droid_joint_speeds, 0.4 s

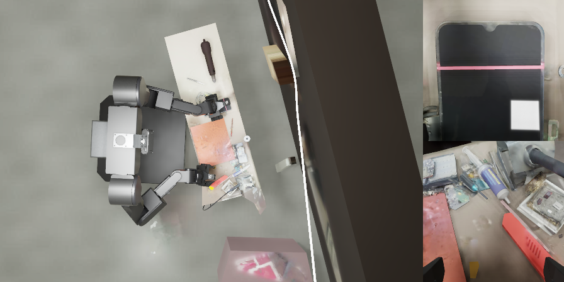R joints -1 25 44 -104 -22 -45 38, 485 -165 119, 74 1 -67, 1 -100 0, 71. L joints 3 -2 -11 81 6 29 -61, 497 205 21, 34 12 -93, 31 -95 -1, 95. Torso joints 20. Base. Camera 413 13 2005, 3 0 -100, 100 5 3

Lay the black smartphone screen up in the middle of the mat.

[0.00, 0.00, 0.00, 0.00, 0.00, 0.00, 0.00, 0.29, 0.00, 0.00, 0.02, -0.03, 0.02, 0.00, 0.00, 0.04, 0.000, 0.000, 0.000, 0.000]
